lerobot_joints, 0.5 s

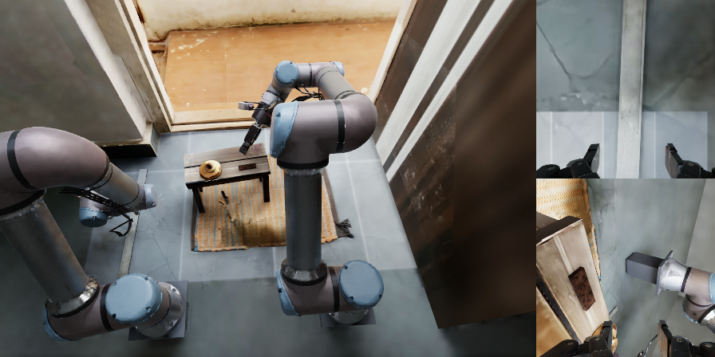R joints 91 -49 76 -59 -56 -87, 489 9 112, -71 56 -43, -51 2 86, 49. L joints 99 -60 136 -166 -90 10, 379 476 -107, 0 0 -100, 2 100 0, 69. Camera -153 -41 1055, 49 -3 -87, -6 -100 0
{"right_j1.pos": 90.7, "right_j2.pos": -48.6, "right_j3.pos": 76.4, "right_j4.pos": -59.1, "right_j5.pos": -55.9, "right_j6.pos": -87.3, "right_grip.pos": 56, "left_j1.pos": 98.7, "left_j2.pos": -59.8, "left_j3.pos": 136.4, "left_j4.pos": -166.2, "left_j5.pos": -89.5, "left_j6.pos": 10.4, "left_grip.pos": 79}

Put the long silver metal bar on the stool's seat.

{"right_j1.pos": 72.0, "right_j2.pos": -52.1, "right_j3.pos": 100.5, "right_j4.pos": -53.4, "right_j5.pos": -27.9, "right_j6.pos": -89.0, "right_grip.pos": 55, "left_j1.pos": 98.5, "left_j2.pos": -60.0, "left_j3.pos": 136.5, "left_j4.pos": -166.2, "left_j5.pos": -89.5, "left_j6.pos": 11.7, "left_grip.pos": 80}
